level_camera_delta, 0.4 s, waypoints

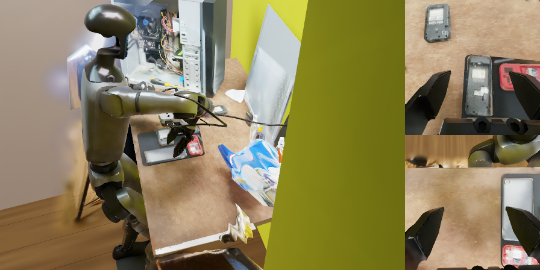R -103 808 937, -51 81 -30, -31 15 94, 80. L -72 862 1157, 70 69 18, 24 1 -97, 77. Camera 917, 0 63 78, 100 1 0

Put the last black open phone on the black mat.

R500500500500500500501 L604500614504485497500
